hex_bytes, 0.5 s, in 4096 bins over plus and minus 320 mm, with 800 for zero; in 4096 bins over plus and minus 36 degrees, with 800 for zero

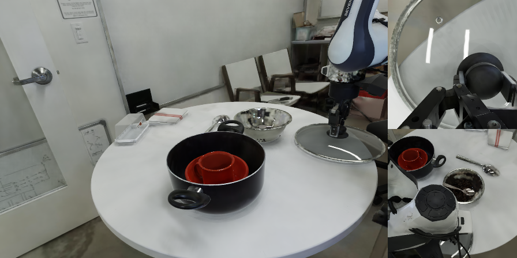R 419 357 638, 0 100 -1, -73 -1 -68, 45. Camera 400, -5 42 91, 99 12 0

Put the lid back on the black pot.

7CD888544800800800F11
